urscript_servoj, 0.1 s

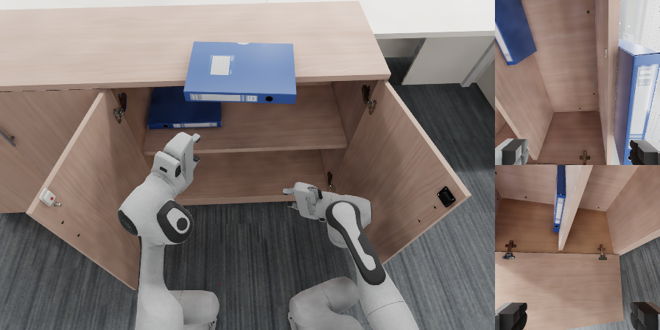R joints 18 -61 -20 -161 61 125 40, 326 -143 517, 35 90 -26, -6 -26 -96, 78. L joints -2 -56 -5 -129 -52 145 5, 342 155 816, 85 -51 -13, 7 -14 99, 78. Camera -198 30 1542, 55 -2 -83, -4 -100 0
servoj([0.3130, -1.0662, -0.3475, -2.8103, 1.0698, 2.1742, 0.6911]) # right
rq_move(0) # right
servoj([-0.0296, -0.9826, -0.0827, -2.2594, -0.9086, 2.5324, 0.0947]) # left
rq_move(1) # left

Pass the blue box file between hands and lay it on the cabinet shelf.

servoj([0.3612, -1.1053, -0.3356, -2.8373, 1.2447, 2.2494, 0.6376]) # right
servoj([0.0152, -0.8851, -0.1556, -2.1270, -0.9468, 2.6479, -0.0023]) # left
